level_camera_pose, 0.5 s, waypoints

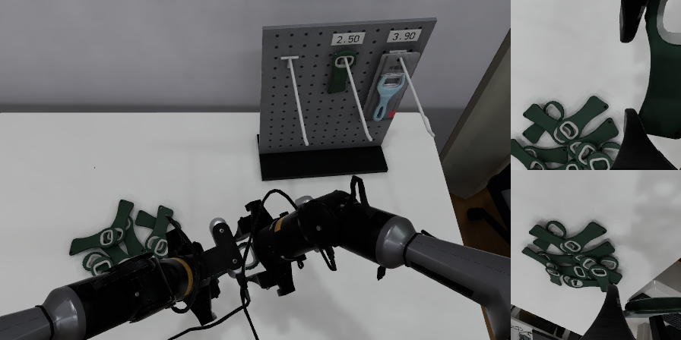R -6 654 246, -48 87 10, 35 29 -89, 59. L -74 672 227, 22 90 39, 41 27 -87, 35. Camera 844, 1 84 54, 100 -1 0
R498664312452587510535529411059 L482668307522590539541527413035

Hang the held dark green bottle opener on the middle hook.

R499663312452587510536530412032 L481668306522590538542527413075
